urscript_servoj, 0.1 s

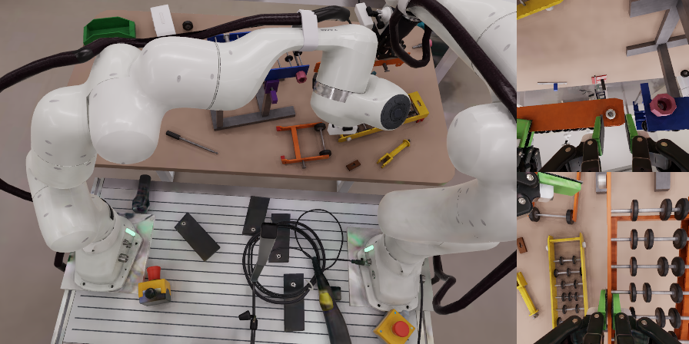R joints -5 -13 9 -127 19 111 -107, 466 -302 182, -8 28 -96, 96 26 0, 5. L joints -60 26 -15 -86 60 99 75, 388 -176 204, 74 26 -62, -26 96 9, 26. Camera -258 -27 1010, 40 1 -92, 6 -100 1
servoj([-0.0787, -0.2195, 0.1645, -2.2163, 0.3376, 1.9386, -1.8751]) # right
rq_move(239) # right
servoj([-1.0427, 0.4543, -0.2669, -1.5076, 1.0544, 1.7215, 1.3171]) # left
rq_move(176) # left

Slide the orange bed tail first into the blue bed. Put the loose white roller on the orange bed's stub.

servoj([-0.0678, -0.2172, 0.1705, -2.2204, 0.3504, 1.9466, -1.8742]) # right
rq_move(255) # right
servoj([-1.0439, 0.3694, -0.2841, -1.5966, 1.0290, 1.7072, 1.3000]) # left
